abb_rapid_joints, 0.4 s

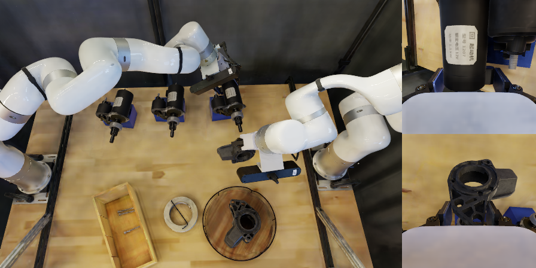R joints 183 31 -176 20 -30 48 -70, 40 -223 166, 38 16 -91, -13 98 12, 51. L joints 32 57 -8 120 -21 42 127, 308 -187 95, -12 -47 -87, -12 88 -46, 76. Camera -324 -67 998, 43 -1 -90, -4 -100 -1
T_ROB_R: MoveAbsJ [182.6,31.4,-175.6,20.1,-29.6,47.5,-69.9], vmax, fine, tool0;
T_ROB_R: g_MoveTo 51.0;
T_ROB_L: MoveAbsJ [31.5,57.4,-8.3,120.4,-21.0,41.6,127.4], vmax, fine, tool0;
T_ROB_L: g_MoveTo 76.4;

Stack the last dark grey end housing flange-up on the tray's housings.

T_ROB_R: MoveAbsJ [193.0,13.9,-189.6,46.7,1.0,64.1,-100.0], vmax, fine, tool0;
T_ROB_R: g_MoveTo 9.7;
T_ROB_L: g_MoveTo 35.7;
